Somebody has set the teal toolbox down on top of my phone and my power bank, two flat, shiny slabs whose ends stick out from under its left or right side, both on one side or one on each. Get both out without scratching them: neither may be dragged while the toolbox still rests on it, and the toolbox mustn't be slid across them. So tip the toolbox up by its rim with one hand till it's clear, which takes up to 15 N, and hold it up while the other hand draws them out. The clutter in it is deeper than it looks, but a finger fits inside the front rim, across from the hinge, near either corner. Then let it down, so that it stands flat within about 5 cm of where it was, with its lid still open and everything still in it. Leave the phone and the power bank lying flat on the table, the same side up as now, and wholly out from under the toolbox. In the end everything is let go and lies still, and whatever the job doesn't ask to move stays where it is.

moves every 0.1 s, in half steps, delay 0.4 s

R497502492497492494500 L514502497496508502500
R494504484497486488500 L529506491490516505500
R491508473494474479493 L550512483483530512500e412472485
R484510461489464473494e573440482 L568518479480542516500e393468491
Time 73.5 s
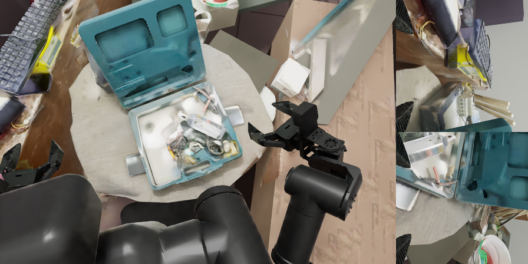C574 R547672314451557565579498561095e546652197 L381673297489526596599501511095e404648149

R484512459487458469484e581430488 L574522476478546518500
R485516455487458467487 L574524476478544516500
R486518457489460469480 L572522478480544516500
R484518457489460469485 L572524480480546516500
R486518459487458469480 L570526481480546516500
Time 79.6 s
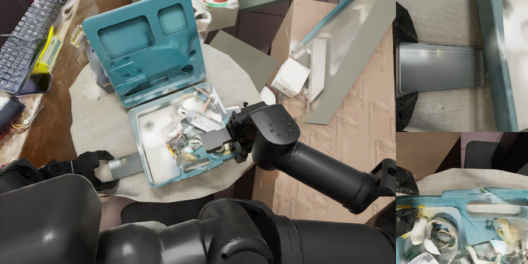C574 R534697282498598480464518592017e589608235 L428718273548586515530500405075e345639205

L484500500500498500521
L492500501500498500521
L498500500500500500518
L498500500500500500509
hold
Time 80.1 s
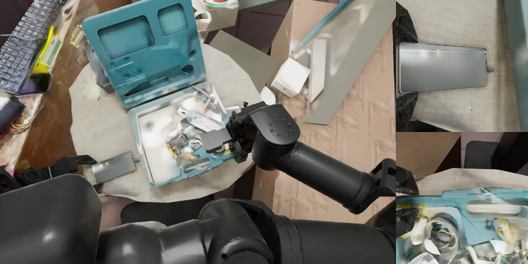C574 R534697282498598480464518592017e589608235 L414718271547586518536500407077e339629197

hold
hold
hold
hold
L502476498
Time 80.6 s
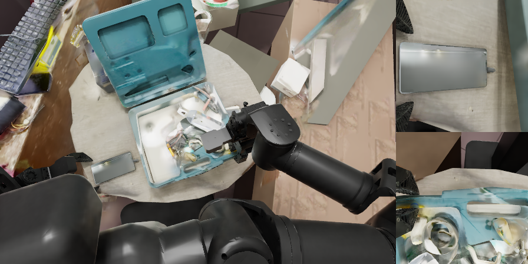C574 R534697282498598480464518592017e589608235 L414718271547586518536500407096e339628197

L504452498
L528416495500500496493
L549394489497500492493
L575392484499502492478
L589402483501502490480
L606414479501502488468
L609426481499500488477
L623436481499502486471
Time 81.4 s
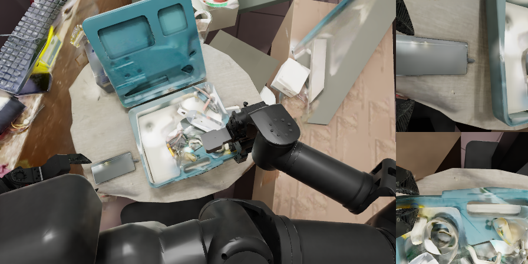C574 R534697282498598480464518592017e589608235 L421702267550586514537494407090e339627199

L627446487501500486480
L616466496499498490487e559520621
L628474493497500488495e566520614
L602486497495502492500e551512587
L564504501496504496500e530502553
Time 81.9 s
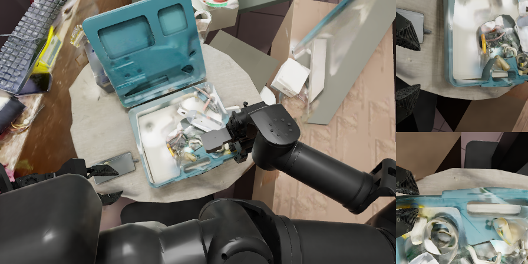C574 R534697283498598480464518592017e589608235 L446685260558581512536488407050e351645213

L524506503
L506502499
hold
hold
hold
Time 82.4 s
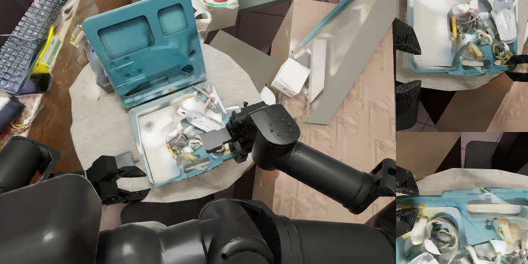C574 R534697283498598480464518592017e589608235 L466683260562578510535483408042e361648230

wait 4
L510508499
L520518498500498500500
L532532497e507502507
L540542496498498500500e507500511
L532548499498500502494
L532544499500500500494
L528536497498500500487
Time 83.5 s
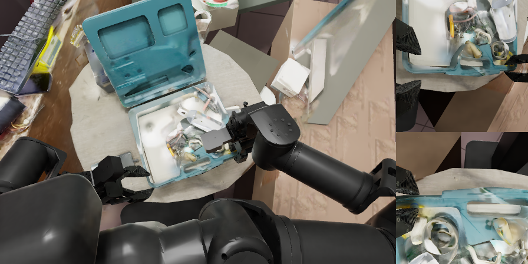C574 R534697283498598480464518592017e589608235 L469685260563577511536484408042e363649231

L525530491496502500490e504494518
L518522498500500500490e496486521
L506518503502500502494
L502512500500500502473
L500508500498500500475
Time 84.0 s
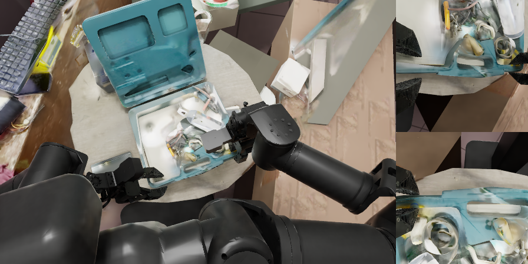C574 R534697283498598480464518592017e589608235 L477695261562577511537484408033e366651233

R498498496 L500506496498502500483
R497498494 L498506496498500502485
R497500494 L498506496498500502485
R497500494 L498506496498500502485e494494503
R497500494 L498506496
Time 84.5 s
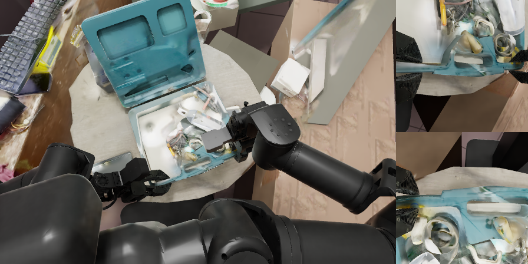C574 R534697283498598481465517592017e589608235 L480697261563577511536484408016e366649235

R498500496 L496506498
R498500496 L498506496
R498500496 L498506496
R498500496 L498508496
R498500496 L498508496
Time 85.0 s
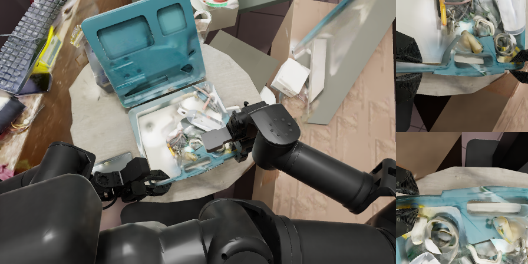C574 R534697283498598481465517592017e589608235 L480697261562577511536484408016e366649237

R498500496 L498506496
R498500496 L498506496
R498500496 L498506496
R498500496500500500514 L498506498
R498502498500500500510 L496504498
R500500500500498500507 L496500498498500498490
R509500509 L500490502
R509486511 L500486502496498498490
R507476509 L500484504
R503464512 L500486504498500498490e491484515
R501456514 L500488504e489482513
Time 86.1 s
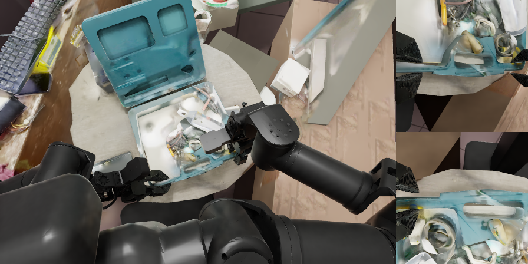C574 R533696282498598480463518591026e589608235 L479698261562578510536483408016e365648237

R513458525504504504500 L500492502
R524464534505506506500e502492480 L502494502
R539480570507510509527e502488500 L502494502
R551492599509510511527 L502494502
R548512616509514511540 L502494502
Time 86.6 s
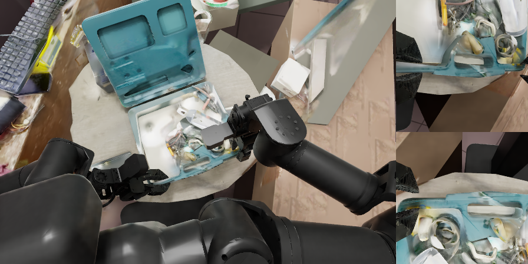C574 R534688284498598480463518591026e589608234 L479696261562578509537481409016e365646239

R538528619509514511533 L502496502
R530546612509510511540 L502496502
R523556608509510511527 L502496500
R515564583505510508516 Le494492505
R510566561505508506506 Le494490505
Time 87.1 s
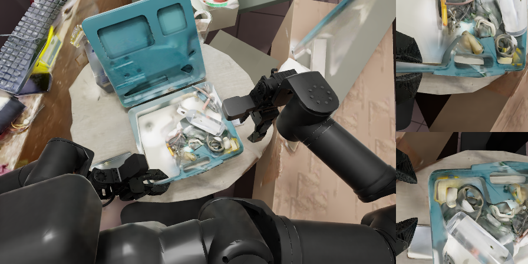C574 R542686304486598486469509595061e589606238 L479696261562578509537481409016e365646239

R503552532
R505538510500502500500
R502520500
R508510499
R506504501
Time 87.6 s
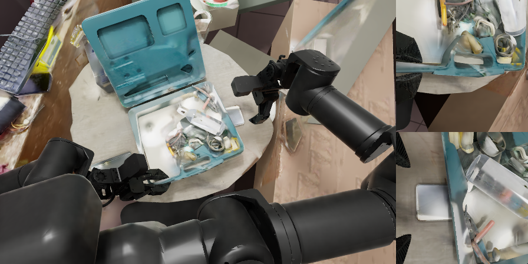C574 R544700325475597494476500597095e587600255 L479695262563577509537481409016e364645239

R506504501
R504504502
R504504502
R504502500
hold
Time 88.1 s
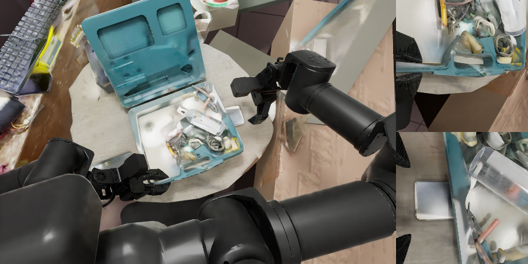C574 R544703326474596494477500597095e586598259 L479695262563577509537481409016e364645239

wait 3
R498512500
R492522499
R481540494
R475554491
R483556488
R491550489
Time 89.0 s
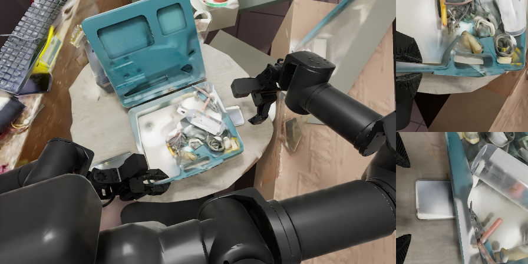C574 R544705326474596495477499597095e585598260 L479695262563577509537481409016e364645240

R497536492
R499524492
R498510496500498500469
R498502498500498500469
R498500500500498500474
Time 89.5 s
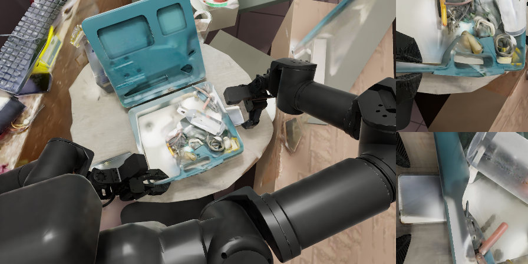C574 R540717325474596495477499597095e581595270 L479695262563577509537481409016e364645240

R496498500500498500487
R510498503500498500487
R525496505500498500487
R550496513500496500490
R564498515500490500490
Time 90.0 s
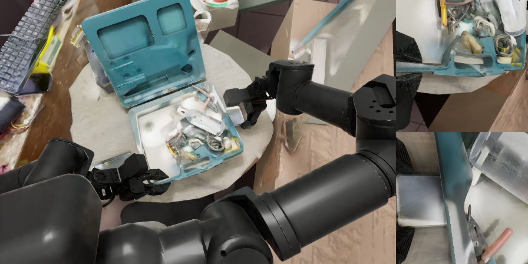C574 R540718325475597494476500597078e580595271 L479695262563577509537481409016e364645240

R576500518500488500490
R574500518500488500490
R568500515500490498490
R556500514500492498490
R535500510500494500490
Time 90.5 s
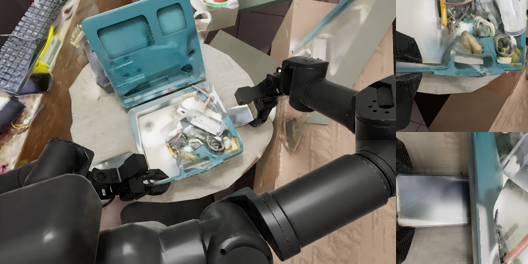C574 R551718327475596492471500596078e580595271 L479695262563577509537481409016e364645240

R523500508
R507500505
R499498506
R492498505
R492498505
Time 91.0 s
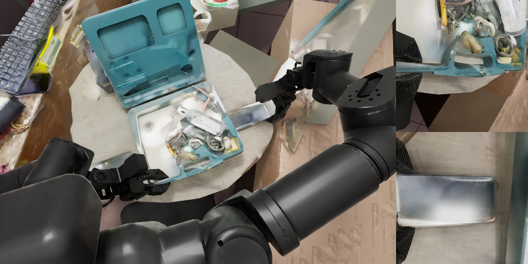C574 R565718329476597490464500593078e577597276 L479695262563577509537481409016e364645240

R492498505
R492496505
R494498503
R496498502
hold
hold
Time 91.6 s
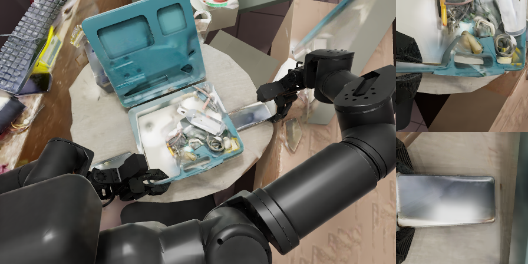C574 R566718330476597490463500593078e576597277 L479695262563577509537481409016e364645240

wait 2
R500500500500498500518 L500506500
R500500500500498500518 L502512498504500502490
R502498500500500498515 L502526496508500503490
R504494496500500498507 L503536494513500505490
R504466498 L505538491513500505490
R506444497 L505540493515500505490
